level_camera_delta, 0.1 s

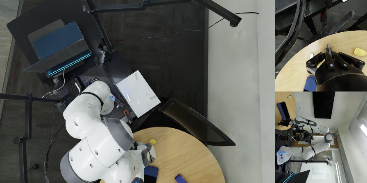R -30 1077 -260, -6 95 32, 99 2 13, 10. Camera 1067, -1 99 12, 100 1 0

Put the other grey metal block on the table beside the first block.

R509500503500500498491
